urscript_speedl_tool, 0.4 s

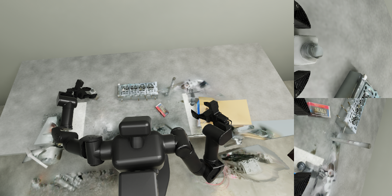R 340 1016 486, -37 57 73, 87 -7 50, 103. L -498 1184 717, 47 71 53, 74 0 -67, 80. Camera 1277, -2 88 48, 100 2 0

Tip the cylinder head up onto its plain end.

speedl(in_tool([0.029, -0.035, 0.031, 0.02, 0.03, -0.22]), a=5) # right
rq_move(23) # right
speedl(in_tool([-0.003, 0.001, -0.017, 0.00, 0.00, -0.01]), a=5) # left
rq_move(57) # left
